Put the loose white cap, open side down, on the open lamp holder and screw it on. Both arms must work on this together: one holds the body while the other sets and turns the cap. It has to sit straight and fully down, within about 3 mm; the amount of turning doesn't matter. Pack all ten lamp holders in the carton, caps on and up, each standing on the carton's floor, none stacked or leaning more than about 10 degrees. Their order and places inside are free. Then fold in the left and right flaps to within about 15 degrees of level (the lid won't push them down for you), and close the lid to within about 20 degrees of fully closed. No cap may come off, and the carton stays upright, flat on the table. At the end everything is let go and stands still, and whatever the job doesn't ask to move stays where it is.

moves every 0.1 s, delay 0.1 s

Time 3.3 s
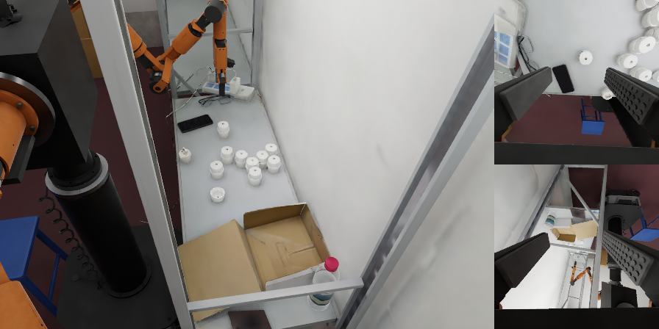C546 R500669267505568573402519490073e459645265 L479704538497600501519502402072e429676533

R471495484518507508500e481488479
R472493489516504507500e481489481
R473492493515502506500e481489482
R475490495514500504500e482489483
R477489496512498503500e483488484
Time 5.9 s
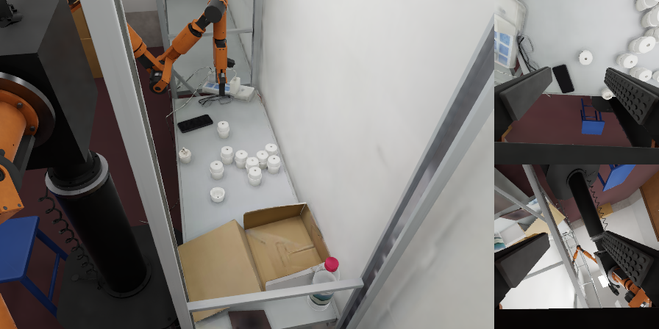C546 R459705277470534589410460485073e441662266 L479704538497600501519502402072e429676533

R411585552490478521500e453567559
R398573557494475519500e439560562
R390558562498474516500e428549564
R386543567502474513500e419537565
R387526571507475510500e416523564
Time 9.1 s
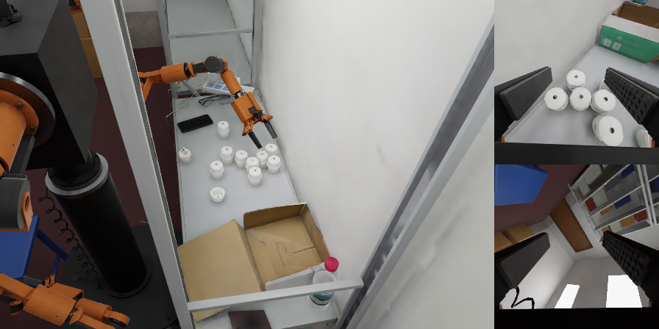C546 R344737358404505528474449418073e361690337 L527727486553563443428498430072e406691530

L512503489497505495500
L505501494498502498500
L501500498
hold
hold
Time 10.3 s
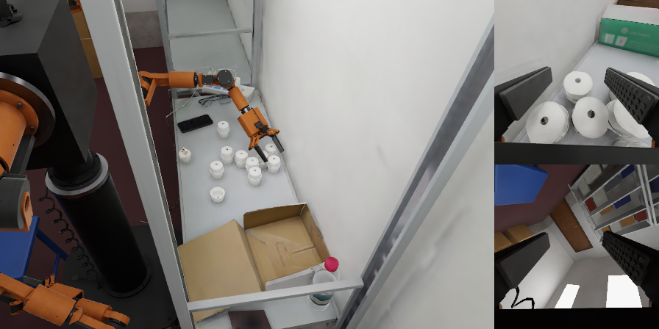C546 R344737358404505528474449418073e361690337 L532740481553557437424500435072e410690529

L500509500
L500502500
hold
hold
hold
L500500500500500500460
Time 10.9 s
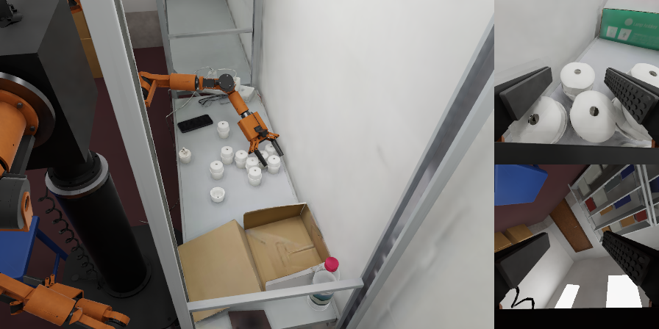C546 R344737358404505528474449418073e361690337 L532744481553557437424500435072e410690528

L500500500500500500460
L500500500500500500468
L500500500500501500486
L502493499500500500486
L504485497500500500486
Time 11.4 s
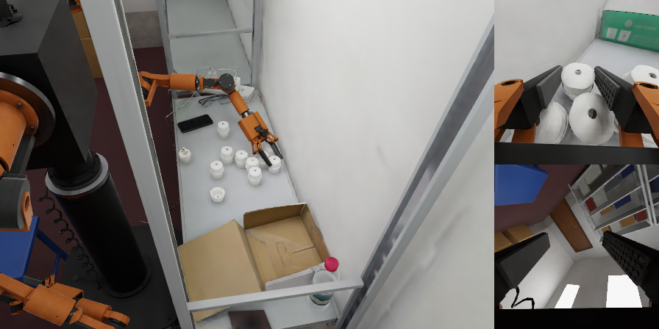C546 R344737358404505528474449418073e361690337 L532743481553557437424500435046e411690528

L503474495
L502465492
L503469475501500499490
L504476459501499499490
L505476446
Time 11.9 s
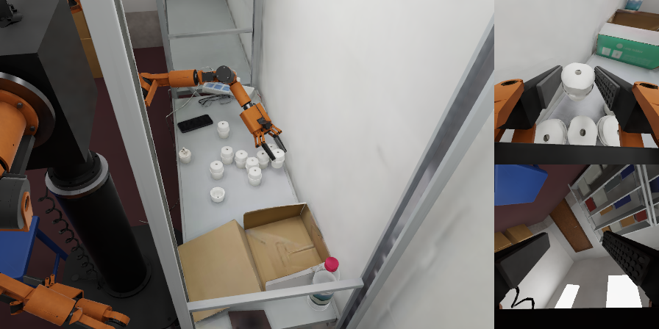C546 R344737358404505528474449418073e361690337 L534729474554557438425501434046e412690524

L505476442500499500490
L505474440
L505474440500499500490
L506478439e512494474
L506480438500499499490e514492480
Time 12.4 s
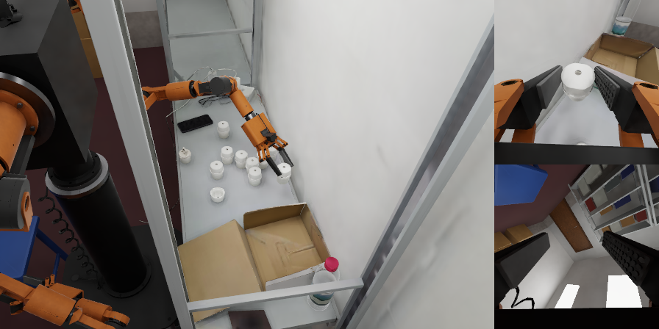C546 R344737358404505528474449418073e361690337 L536716443555557439426499432046e416689504

L506487439
L506491436501499499490
L507495435e514486470
L507496434500499500490e518483476
L507500442
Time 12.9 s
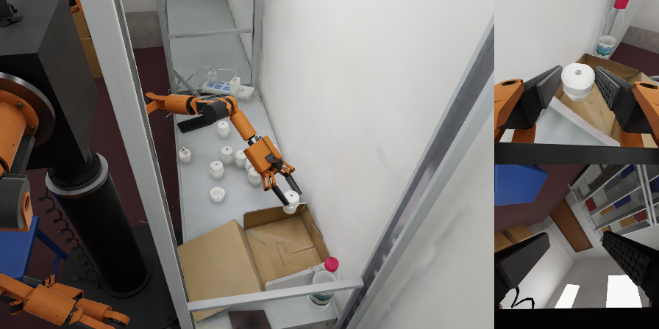C546 R344737358404505528474449418073e361690337 L539712410557557441428499430046e422683489

L506501442500499499490
L505513460e524482502
L503525476e518487504
L502525491
L501517498
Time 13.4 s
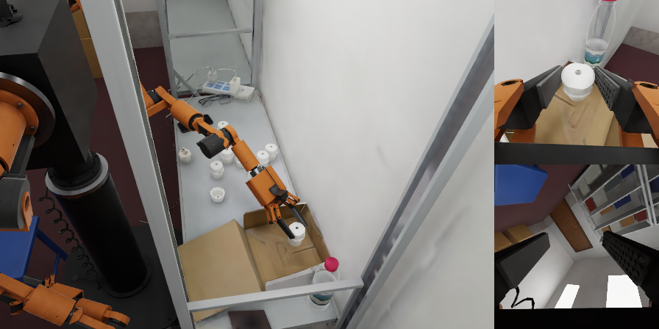C546 R344737358404505528474449418073e361690337 L541719388558557442430499429046e432676485

L501508500
L500503500e504498505
Le504498505
hold
hold
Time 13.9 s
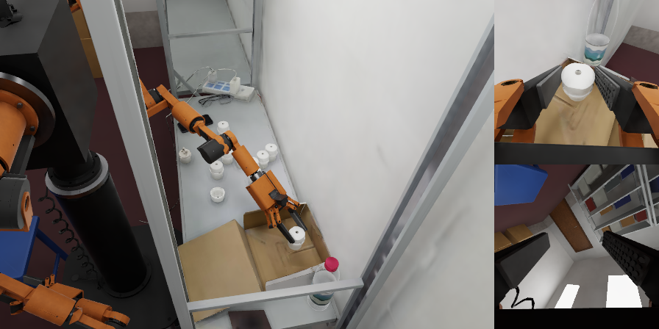C546 R344737358404505528474449418073e361690337 L541721388558557442429500429046e433675486

hold
L501509504
L503516507
L502529506
L501539503
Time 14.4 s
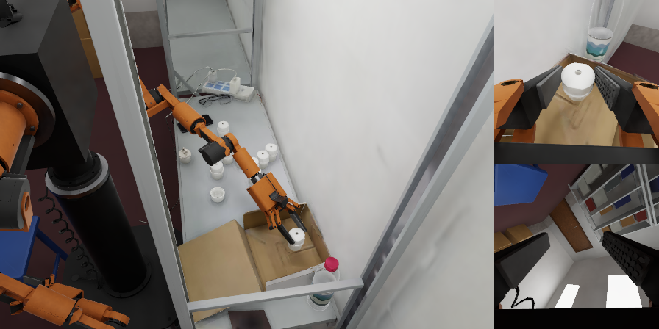C546 R344737358404505528474449418073e361690337 L542726389558557442429500429046e433675486

L500536501
L500528500
L500520500
L501514500
L500507500
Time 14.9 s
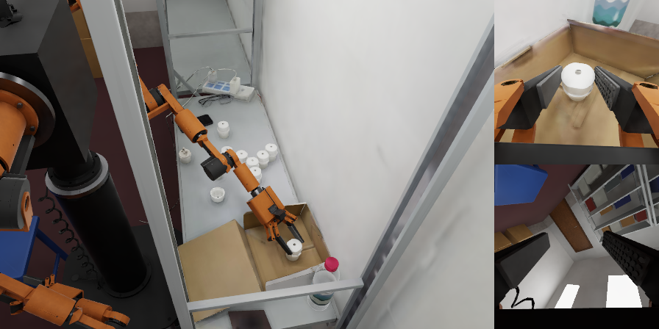C546 R344737358404505528474449418073e361690337 L542742390558557442430499429046e434673484

hold
hold
hold
hold
L500500500500500500514
L500500500500500500511
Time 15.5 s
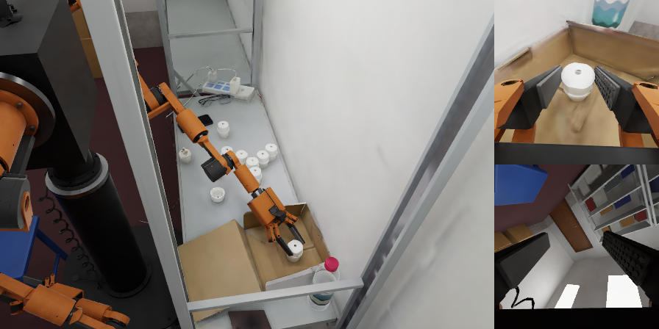C546 R344737358404505528474449418073e361690337 L542742389559556441429500429046e436672484

L500500500500500500509
hold
L500491500
L500483500
L498466505
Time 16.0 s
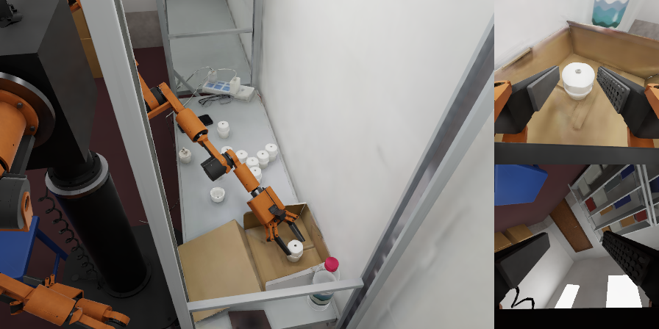C546 R344737358404505528474449418073e361690337 L542740390558557442429500429055e435673487

L496453510
L489461527500498500500e486520531
L483473542e476526536
L476491554500497501500
L474499560500496501500
